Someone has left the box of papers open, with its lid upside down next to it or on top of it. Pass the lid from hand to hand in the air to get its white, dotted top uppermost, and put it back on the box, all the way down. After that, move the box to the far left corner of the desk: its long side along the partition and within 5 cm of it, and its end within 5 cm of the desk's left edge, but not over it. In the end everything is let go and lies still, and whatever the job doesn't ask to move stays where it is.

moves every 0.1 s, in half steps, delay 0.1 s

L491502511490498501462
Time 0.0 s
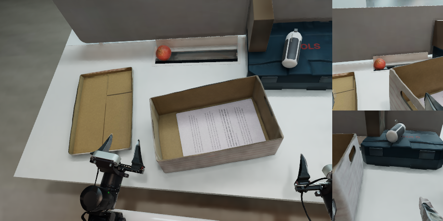C559 R576679306498514599600500502088 L438665324525491596597506475088

L482502522480496502462
L470498534472496501477
L460500541468496502495
L455506543466498502500
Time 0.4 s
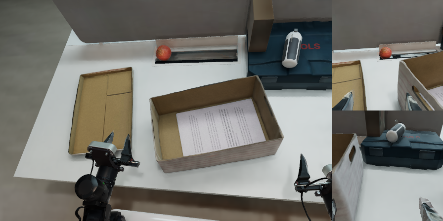C559 R576679306498514599600500502088 L433667330521506598598504479051

L453508546468498502500
L464504534476500503500
L459506533478500504500
L452508538478498504500
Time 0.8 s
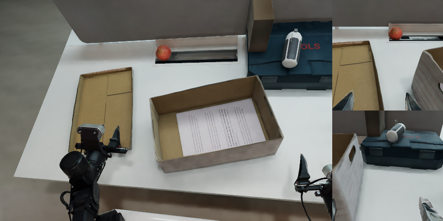C559 R576679306498514599600500502088 L423669338517527595598500482051

L448510540476498505500
L448510540476498503500
L446512540476498503500
L442516539476498505500
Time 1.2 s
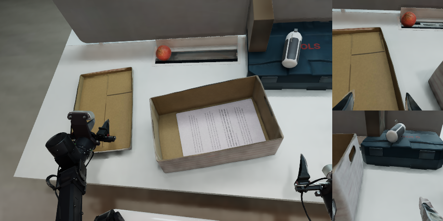C559 R576679306498514599600500502088 L412672346514543589599498486051

L464508524486500504500
L466510524486500504500
L453512531482500502500
L442516537478496502500
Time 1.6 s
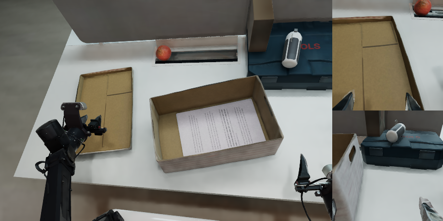C559 R576679306498514599600500502088 L403675352511554583599497488051

L464512522486498502500
L462514522486498504500
L451518530482498504500
L440522535478496504500
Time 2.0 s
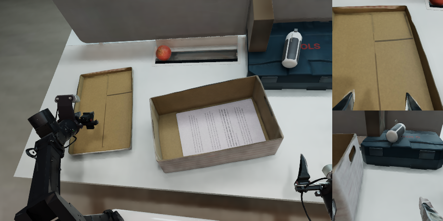C559 R576679306498514599600500502088 L394678358509563577600497491051

L462516520484498502500
L462518520484498502500
L453520527482496502500
L441528533478494502500
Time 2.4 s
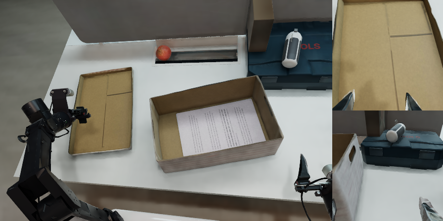C559 R576679306498514599600500502088 L385682364507572569600497494051

L462520518484496502500
L464522516484498502500
L456528523480496502500
L445538528476494503500
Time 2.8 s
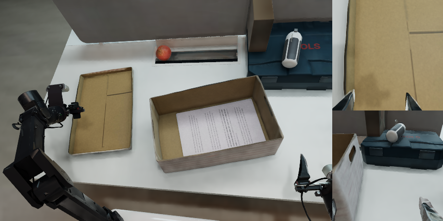C559 R576679306498514599600500502088 L375687370504579561600497497051

L465526514482496502500
L473524509484496502500
L473524513484496502500
L473530513484496502500
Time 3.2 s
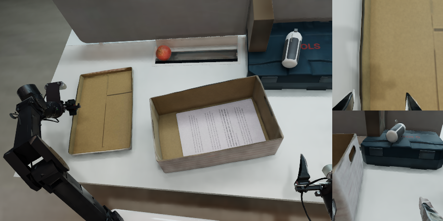C559 R576679306498514599600500502088 L367694374501586551600498501051

L481526508486498500500
L487514506490500499500
L490510503492498501500
L492510501492498501500
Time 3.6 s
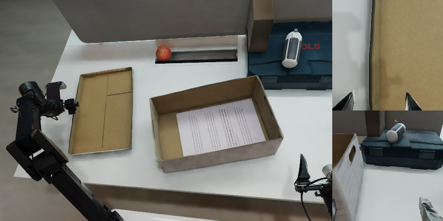C559 R576679306498514599600500502088 L363699376500590544600498503051

L494512503494498501500
L496510502494500501500
L496510502494498501500
L496508504494498501500
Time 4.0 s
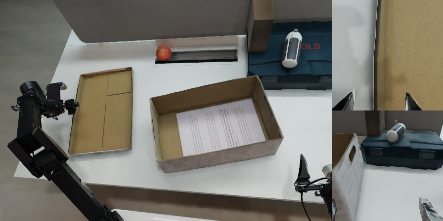C559 R576679306498514599600500502088 L361702377499591541600499504051

L496506502
hold
hold
L504496500
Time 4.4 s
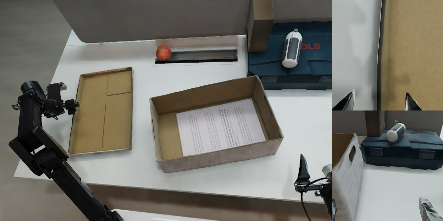C559 R576679306498514599600500502088 L360703377499592539600500505051

L504496500
hold
hold
hold
L500516504
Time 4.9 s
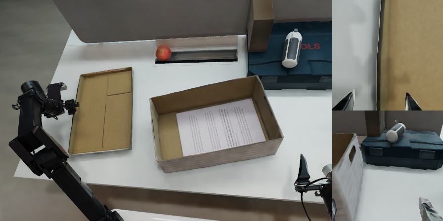C559 R576679306498514599600500502088 L361703377499592539600499505051

L499536508
L497550510
L497554508
L497544508
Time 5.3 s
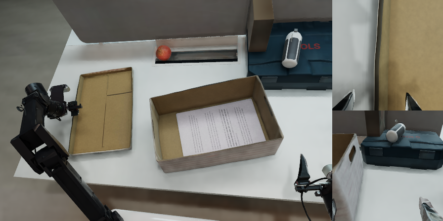C559 R576679306498514599600500502088 L361709378499592539600499505051

L497536508
L497528506
L496524504
L498516502498500500460
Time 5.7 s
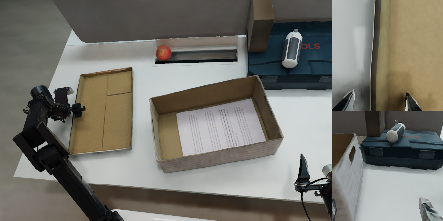C559 R576679306498514599600500502088 L361715379499592539600500504051

L500510502498500500460
L498508498498500500464
L498508496498500500483
L498508496
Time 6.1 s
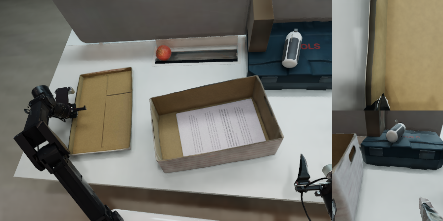C559 R576679306498514599600500502088 L361715380499592539600499504003

L497508494
L498508496
R498492504496496502500 L500486496
R499484506494492505500 L499464494
R495470509495490507500 L505438493500498496498
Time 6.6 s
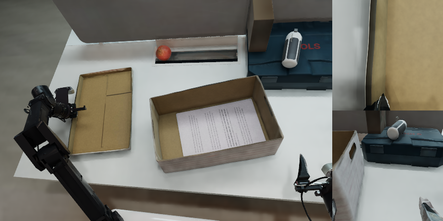C559 R576680306497517598600501503088 L361715380499592538600500504003

R491466509497488506500 L511416495
R493472509496490504500 L514418500508500497498
R493472509496490504500 L522420500509498495498
R491468509495488507500 L530420497509498489498
